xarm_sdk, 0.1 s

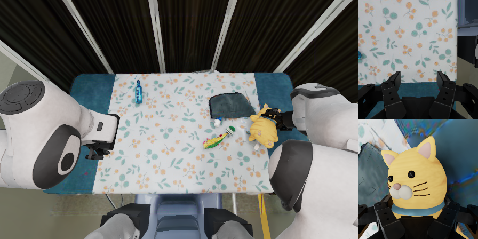R 535 -443 65, 24 38 -89, -49 -75 -45, 72. L 334 243 306, 1 0 -100, -100 3 -1, 59. Camera 217 -5 854, 36 2 -93, 5 -100 0
right.set_servo_cartesian([535.2, -443.3, 65.4, -153.2, 0.1, -32.9])
right.set_gripper_position(718)
left.set_servo_cartesian([333.9, 243.5, 305.7, -179.2, -0.1, -91.7])
left.set_gripper_position(595)

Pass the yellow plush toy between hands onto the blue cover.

right.set_servo_cartesian([534.0, -418.7, 107.5, -153.2, 0.3, -32.9])
right.set_gripper_position(326)
left.set_gripper_position(600)
